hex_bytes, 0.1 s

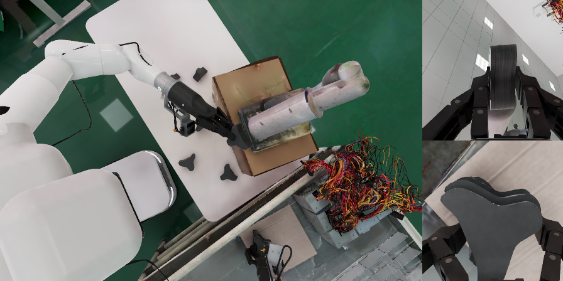R 201 992 -333, 6 95 30, 98 0 -21, 62. L 69 716 70, 76 -21 -61, 54 73 42, 25. Camera 1220, 0 100 8, 100 0 0

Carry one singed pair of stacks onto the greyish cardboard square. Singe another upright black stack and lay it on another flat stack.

7FB7F980D800800800C5F7E37EF80B811807818FFF
